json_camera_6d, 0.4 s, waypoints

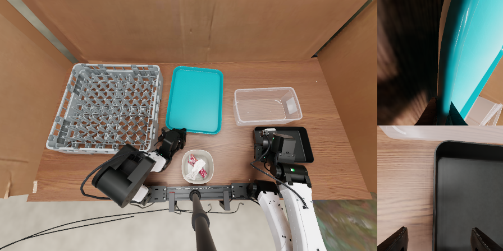R 337 95 688, 16 -20 97, 98 -6 -17, 53. L -22 26 798, 39 -50 77, 6 -82 -57, 7. Camera 790, -1 -33 -95
{"right": {"position": [0.337, 0.095, 0.688], "rotation": [-0.092, -0.979, -0.183, 0.983, -0.060, -0.174], "gripper": 0.053}, "left": {"position": [-0.022, 0.026, 0.798], "rotation": [-0.917, -0.272, 0.291, 0.063, -0.821, -0.568], "gripper": 0.007}}

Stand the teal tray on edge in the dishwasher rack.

{"right": {"position": [0.337, 0.095, 0.688], "rotation": [-0.091, -0.979, -0.183, 0.983, -0.059, -0.174], "gripper": 0.052}, "left": {"position": [-0.022, 0.022, 0.790], "rotation": [-0.916, -0.264, 0.301, 0.040, -0.808, -0.588], "gripper": 0.000}}
